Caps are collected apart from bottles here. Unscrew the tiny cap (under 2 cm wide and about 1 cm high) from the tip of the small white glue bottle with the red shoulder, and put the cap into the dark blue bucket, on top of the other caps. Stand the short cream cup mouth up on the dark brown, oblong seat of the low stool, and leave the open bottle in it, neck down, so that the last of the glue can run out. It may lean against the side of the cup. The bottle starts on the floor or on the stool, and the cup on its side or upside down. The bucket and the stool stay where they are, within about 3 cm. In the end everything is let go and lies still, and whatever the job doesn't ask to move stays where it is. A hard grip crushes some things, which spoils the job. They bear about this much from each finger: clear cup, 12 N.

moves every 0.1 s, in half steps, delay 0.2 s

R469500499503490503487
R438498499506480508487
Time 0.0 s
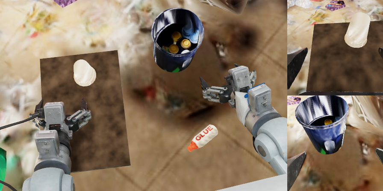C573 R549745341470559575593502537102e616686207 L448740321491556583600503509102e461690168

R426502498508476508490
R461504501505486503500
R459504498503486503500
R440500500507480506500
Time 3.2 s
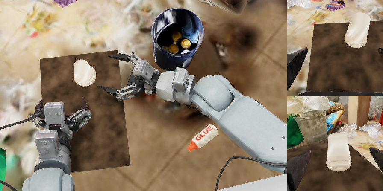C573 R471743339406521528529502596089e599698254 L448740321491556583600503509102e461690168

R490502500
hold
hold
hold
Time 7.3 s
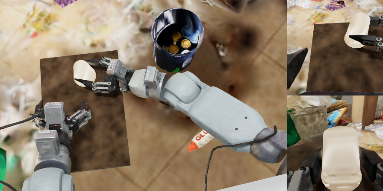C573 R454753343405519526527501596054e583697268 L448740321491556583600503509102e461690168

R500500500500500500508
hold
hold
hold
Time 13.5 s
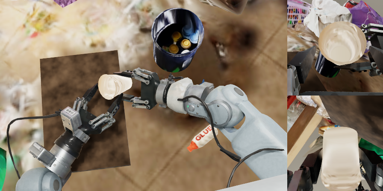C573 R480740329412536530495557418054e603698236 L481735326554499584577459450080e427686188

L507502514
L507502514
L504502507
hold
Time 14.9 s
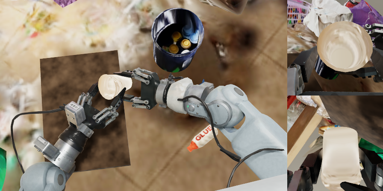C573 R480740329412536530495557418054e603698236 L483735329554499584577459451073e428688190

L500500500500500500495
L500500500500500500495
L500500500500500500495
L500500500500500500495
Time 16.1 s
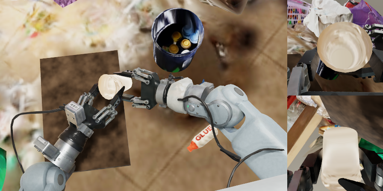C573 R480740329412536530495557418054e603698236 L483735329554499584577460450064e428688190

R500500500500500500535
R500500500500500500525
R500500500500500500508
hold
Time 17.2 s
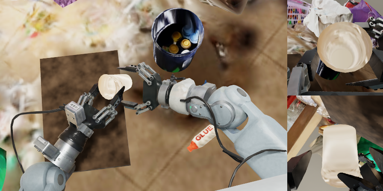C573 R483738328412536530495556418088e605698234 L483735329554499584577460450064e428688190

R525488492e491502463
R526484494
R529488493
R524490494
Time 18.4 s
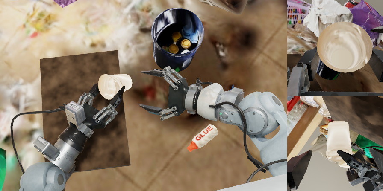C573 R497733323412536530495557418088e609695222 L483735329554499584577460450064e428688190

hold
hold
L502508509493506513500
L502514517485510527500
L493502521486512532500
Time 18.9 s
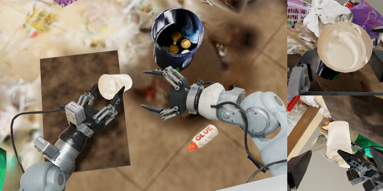C573 R498732323412536530495557418088e608695221 L483736329555501584577460450064e427687190

L492500517486512532500
L484502504486512532500
L480496497486514532500
L477494492488514532500
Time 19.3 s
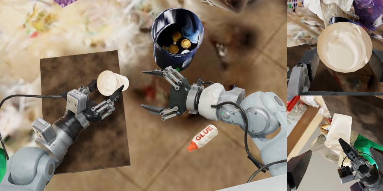C573 R498732323412536530495557418088e608695221 L481740332558524578581471448064e419682194

L478490490490514533500
L477494484488516532500
L477494486488516532500
L475498486490516533500
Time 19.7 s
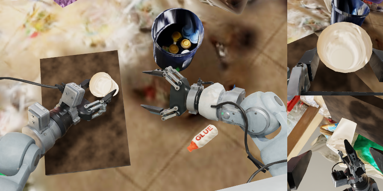C573 R498732323412536530495557418088e608695221 L476741329557546568581485443064e409674196

L477502484490518531500
L488502491494512517500
L496506501498506508500
L497520495499504506500
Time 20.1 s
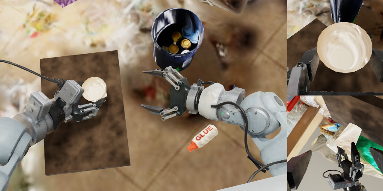C573 R498732323412536530495557418088e608695221 L471742326552563557576497435064e403668201

L495522497499502504500
L498520500497502503500
L498516500497502503500
L498514501499502504500
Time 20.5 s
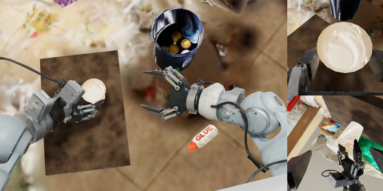C573 R498732323412536530495557418088e608695221 L470746325551566555574499433064e403668202

L496516499499504504500
L499514498
L498508501
hold
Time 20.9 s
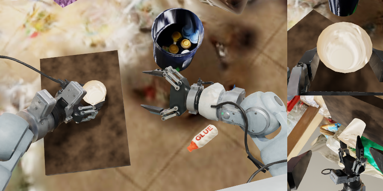C573 R498732323412536530495557418088e608695221 L470749325550568553572500431064e403669204

hold
hold
L500506500500500502500
L500512500
L500516500500500502500
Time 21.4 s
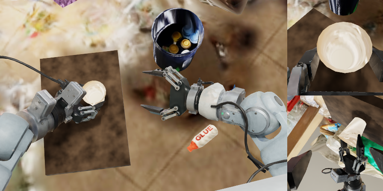C573 R498732323412536530495557418088e608695221 L470750325550568553572501431064e403669204

L498516501
L498514501
L498514501
L498516501
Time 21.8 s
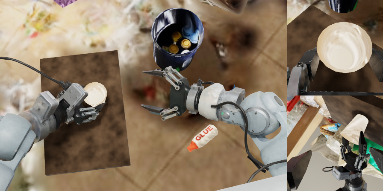C573 R498732323412536530495557418088e608695221 L470752325550569553572501431064e404670204

L500500500
L500500500500500500500
L500500500
hold
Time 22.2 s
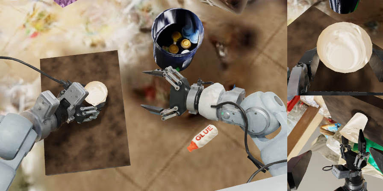C573 R498732323412536530495557418088e608695221 L470753326550568554572501431064e404671205

hold
L498500500500500500524
L500500500500500500524
L500500500500500500517
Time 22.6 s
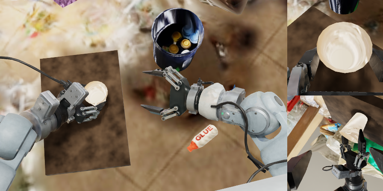C573 R498732323412536530495557418088e608695221 L471753326550568554572502431067e404671205

L498500500500500500505
hold
hold
hold
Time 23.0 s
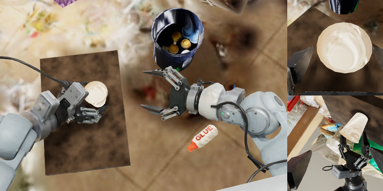C573 R498732323412536530495557418088e608695221 L470753326550568554572502431087e404671205

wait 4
R522522493499502487478 L497492495
R543542486500504473478 L494484492
R536532486501502478484 L497484497
R532528485501500480500 L499484496
R545544484501500471500 L498482493
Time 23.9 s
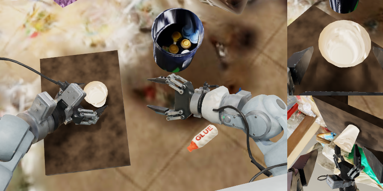C573 R503738321417546532500557418069e610693219 L469751325550568554572502431087e403669204

R532532485499500477500 L497484495
R531530485499498479500 L499482496
R542542481501496471500 L498480493
R532532485499498479500 L497484495
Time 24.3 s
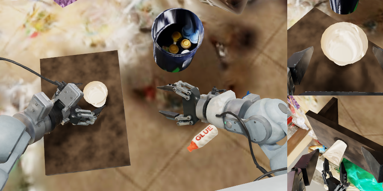C573 R510745319426559532510557418066e614691218 L468749324550568554572501431087e402667203

R527528482499496479500e507496498 L497484495
R543542478499496469500 L496480493
R529528482499498481500 L497484495
R526528480497494481500 L499484496
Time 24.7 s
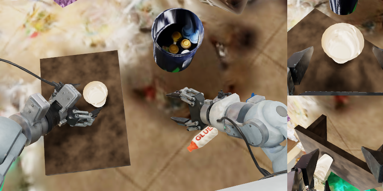C573 R519753316438572531522554418066e616690218 L467746323550568553572501431087e401665201

R543542478497492470500 L498480493
R526526486499496481500 L497484495
R525526482497496481500 L497484495
R539538475495492470500 L498482491
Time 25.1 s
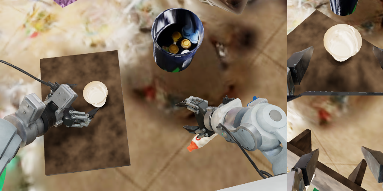C573 R526760312450582527533547418066e618689220 L465743322550568554572502431087e399662200

R543542469494490466500 L494476492
R542542471492492467500 L496476493
R523526481494494482500 L497484497
R522524487496496484500 L499486496
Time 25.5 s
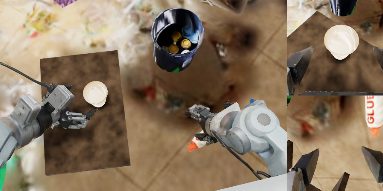C573 R534767306468592522547535419066e619690223 L464739320550568553572501431087e397659198

R529528482493496478500 L498486493
R525528482493494480500 L497484495
R511516490497496489500 L500490498
R513514491496498491500 L500490500
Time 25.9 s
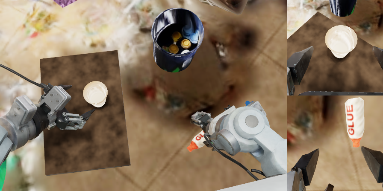C573 R539773303481597516554525419066e618691227 L463737319550568553572501431087e396657197

R515514491497498489500 L498490500
R514514493497498489500 L498490500
R508512492496498493500 L500492498
R508512492496500493500e506498524 L500492498
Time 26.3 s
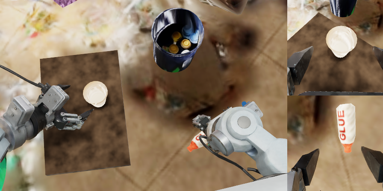C573 R542775301488598514557518420066e618691230 L462735318550568553572501431087e396655197

R510512492496500491500e510496527 L500492498
R514512495498498491500 L500492498
R511510497498498493500 L502494500
R509506498 L501496502
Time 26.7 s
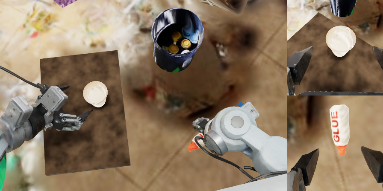C573 R543777299493599511559513420066e618691233 L462734317550568553572501431087e395654196

R504502501 L501496502
L501496502
L501496502
hold
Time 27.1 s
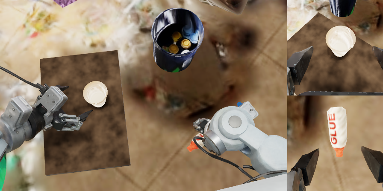C573 R544778299495599510560511420066e617692235 L462734317550568553572501430087e395654196

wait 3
R500530508502498500492
R499552514502498500492
R500556508499498498494
R499532504
R498526501
R495528503
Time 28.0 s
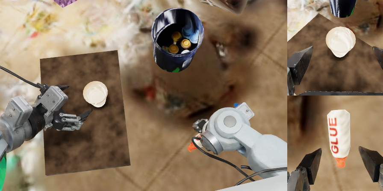C573 R545786301496599511560511421059e615693236 L462734318550568553572501431087e395654196

R496528501
R498522500
R496518499e500500508
R496516499e500500508
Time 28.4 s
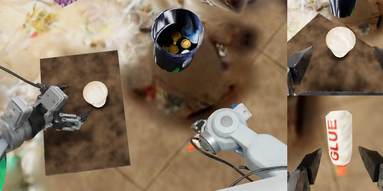C573 R545792301496599511561511421058e614694236 L462734318550568553572501431087e395654196

R498514501
R500516500
R496516499
R494510499
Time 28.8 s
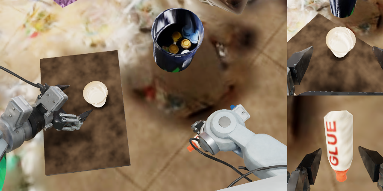C573 R545795302496599511561511421058e614694237 L462734318550568553572501431087e395654196

R494502499
R494498500
R494500499
R494500499
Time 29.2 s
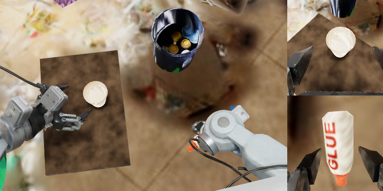C573 R545796302496599511561511421058e613694237 L462734318550568553572501431087e395654196

R494500499
R496500499
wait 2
R498500500500500500460
R500500500500500500460
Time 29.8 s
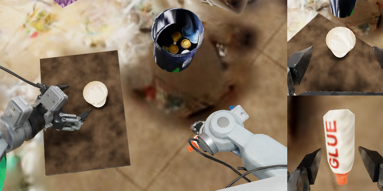C573 R545796302496599511561511421058e613694237 L462734318550568553572501431087e395654196

R500500500500500500460
R500500500500500500463
R500500500500500500464
R500500500500500500464
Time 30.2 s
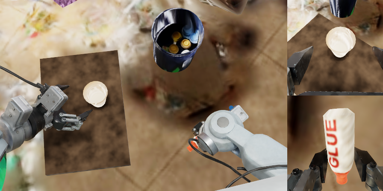C573 R544796302496599510561511421037e613694237 L462734318550568553572501431087e395654196

hold
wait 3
R500470500505500503490 L506496500501500496478
R500440498509500506490 L515492499502498490478
R500436500509502504490 L513496497502498490485
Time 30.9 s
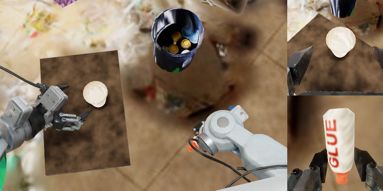C573 R544796301495599511561511421037e613694237 L462733318551567554572501431085e395654196

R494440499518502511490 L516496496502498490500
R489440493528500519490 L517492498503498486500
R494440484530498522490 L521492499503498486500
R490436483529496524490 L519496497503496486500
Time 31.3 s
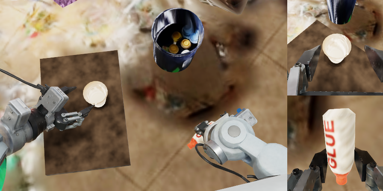C573 R543784302489597522559525423038e621689231 L465731318555562556573498431067e395654195

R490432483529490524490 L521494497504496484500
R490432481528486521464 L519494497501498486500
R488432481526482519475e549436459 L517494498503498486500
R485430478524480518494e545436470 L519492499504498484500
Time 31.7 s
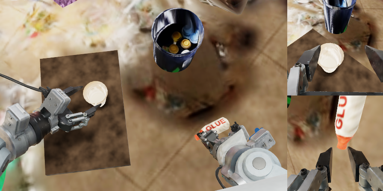C573 R541771299471586541556551434016e633678219 L470729318560554559574492433067e397655193

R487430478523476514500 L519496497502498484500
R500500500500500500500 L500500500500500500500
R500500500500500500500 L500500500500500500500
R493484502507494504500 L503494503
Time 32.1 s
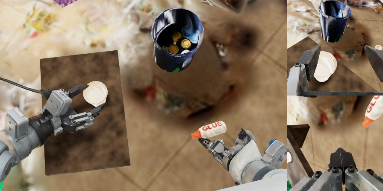C573 R538759296457576549557565450000e642666214 L473727318564548561573487433067e398657192

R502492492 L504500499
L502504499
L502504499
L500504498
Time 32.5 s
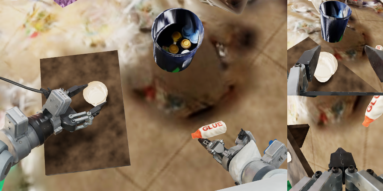C573 R538759295455575549557566452000e642666214 L473726318564547561573488433067e398657192

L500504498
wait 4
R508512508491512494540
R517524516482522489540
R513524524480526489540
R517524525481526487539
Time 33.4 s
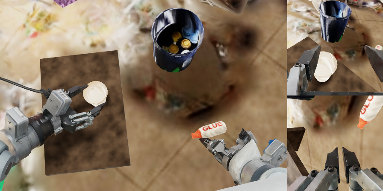C573 R540761296461579548557562446017e640668214 L473726318564547561573487433067e398657192

R515526522480526489527
R516528520478526488515
R518530521479528486500
R517528525481528487500
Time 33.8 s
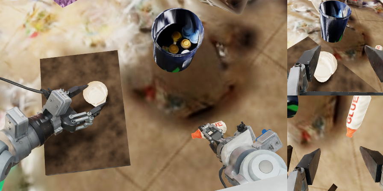C573 R544766300477588541550547427064e631679216 L473726318564547561573487433067e398657192

R516528520482524489500
R512524517483520492500
R511520513487516493500
R506510510493510496500e470518505
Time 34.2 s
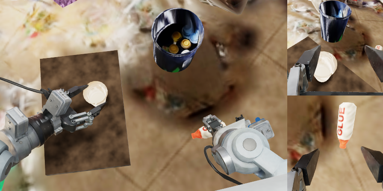C573 R547772303492595530539531413066e621688221 L473726318564547561573487433067e398657192

R505510505493508496500e471516501
R505512505493510496500
R506514508493510494500
R507514506491510494500
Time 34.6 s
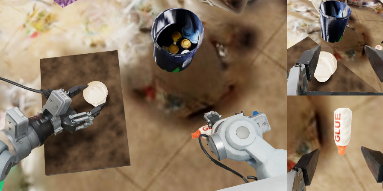C573 R549774305497597525533524409066e615692224 L473726318564547561573487433067e398657192

R505512505491510496500
R503510505495508497500
R501506502
Re489504495
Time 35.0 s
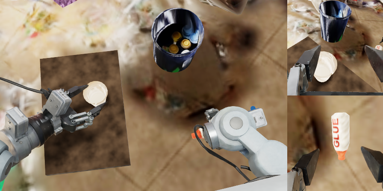C573 R551776306503598520528518406066e612694227 L473726318564547561573487433067e398657192

Re489504493
R497502497
hold
hold
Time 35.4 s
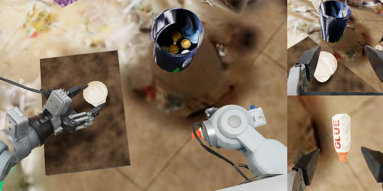C573 R551777307503598520527518405066e610695227 L473726318564547561573487433067e398657192

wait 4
R500530502498498501492
R499556504498498501492
R505560503498500500494
R504536501
R503528503
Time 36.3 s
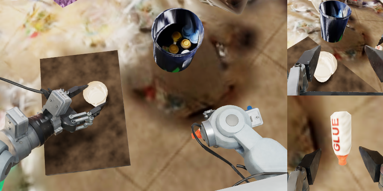C573 R550784307502598518528517405059e608696227 L473726318564547561573487433067e398657192

R500528506
R501530502
R501524502
R501520502
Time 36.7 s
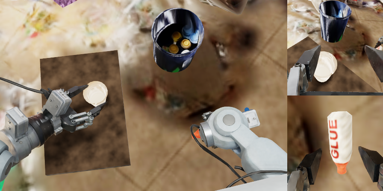C573 R550790308502598518528517405058e606696228 L473726318564547561573487433067e398657192

R501516502
R501516502
R500514502
R500514502
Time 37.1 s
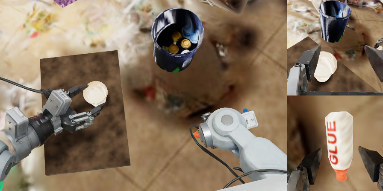C573 R551794308503598518528517405058e605697228 L473726318564547561573487433067e398657192

R500510502e508498510
R500506500e510498511
R503502503
hold
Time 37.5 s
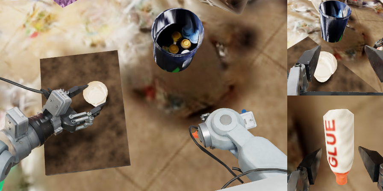C573 R550796308502598518527516405058e605697229 L473726318564547561573487433067e398657192

hold
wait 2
R502500500500500500460
R502500500500500500460
R500500500500500500460
